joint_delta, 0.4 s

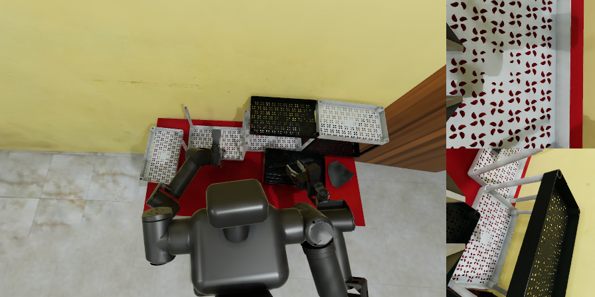R joints 64 -12 -36 -157 -25 34 22, 245 -304 267, 80 24 -56, 29 -96 1, 47. L joints -22 15 -41 -87 74 54 58, 419 40 38, 38 -6 -92, -14 -99 0, 51. Camera 25 26 1290, 31 -2 -95, -9 -100 -1

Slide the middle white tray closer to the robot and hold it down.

R555465551521507418456499 L511506493494492490494499
